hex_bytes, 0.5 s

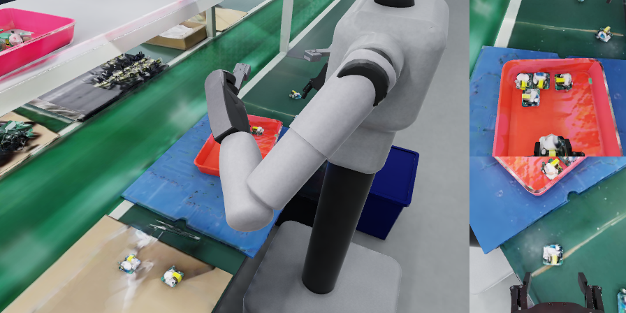R 279 640 1089, -44 87 -23, -47 0 88, 69. L 9 634 866, 15 87 47, 95 0 -30, 36. Camera 715, 0 64 77, 100 0 0

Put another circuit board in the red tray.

859821A668207FD7DF22FA4C85F980881860728A23
